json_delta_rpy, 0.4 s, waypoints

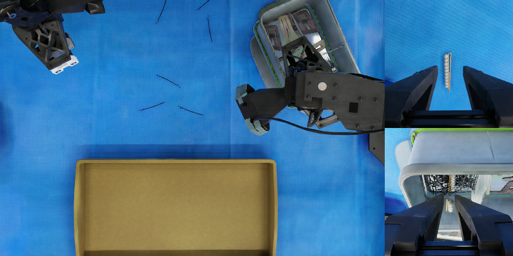R 93 -242 70, 18 -36 -91, 90 43 1, 7. L 172 241 46, 0 -2 -100, -89 -46 1, 26. Camera 3 0 699, 0 -2 -100, 0 -100 2

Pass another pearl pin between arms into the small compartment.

{"right": {"position": {"x": -0.2, "y": -1.7, "z": -8.3}, "rotation": {"roll": -0.7, "pitch": -0.1, "yaw": -0.6}, "grip": 0.00}, "left": {"position": {"x": -1.9, "y": 12.8, "z": -9.9}, "rotation": {"roll": 1.0, "pitch": 0.4, "yaw": -1.1}, "grip": 0.47}}
